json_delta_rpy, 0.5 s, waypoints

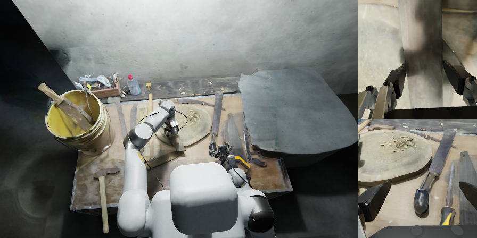R 432 -217 157, 83 10 -55, 14 -99 3, 100. L 559 60 68, -11 -5 -99, -39 92 0, 56. Camera -45 55 1454, 46 -3 -88, -9 -100 -1

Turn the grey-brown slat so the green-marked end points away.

{"left": {"position": {"x": 2.0, "y": 1.8, "z": -18.8}, "rotation": {"roll": 0.4, "pitch": -0.2, "yaw": -6.1}, "grip": 0.38}}
